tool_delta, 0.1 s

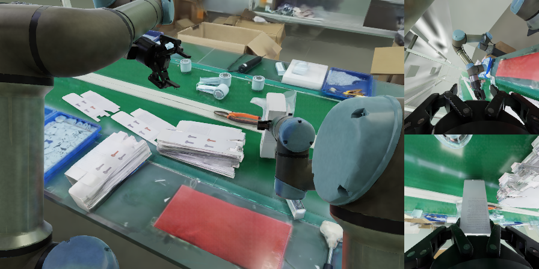R 246 578 752, 9 54 84, -99 0 11, 68. L -53 382 737, 78 16 -60, -34 92 -20, 87. Camera 729, 0 64 77, 100 0 0

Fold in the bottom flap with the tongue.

R505499502500500500460 L500500500500500500501
